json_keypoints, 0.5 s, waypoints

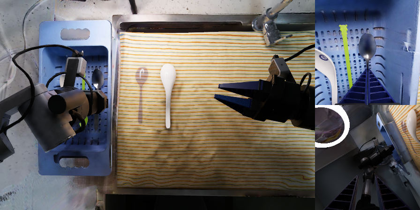R 348 -93 190, 26 97 0, -48 13 -87, 36. L 349 215 -7, 23 -13 -96, -4 -99 12, 4. Camera 296 2 870, 4 5 -100, 0 -100 -5
{"right": {"points": [317.6, -209.4, 189.8, 362.0, -97.1, 214.2, 334.9, -89.9, 165.2]}, "left": {"points": [321.4, 230.2, 108.9, 348.5, 202.8, -5.4, 349.6, 226.8, -8.3]}}

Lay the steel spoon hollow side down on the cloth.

{"right": {"points": [317.5, -209.3, 189.7, 362.3, -97.1, 214.8, 334.6, -89.7, 164.7]}, "left": {"points": [320.8, 226.9, 175.1, 349.0, 198.5, 61.5, 349.8, 218.3, 58.5]}}
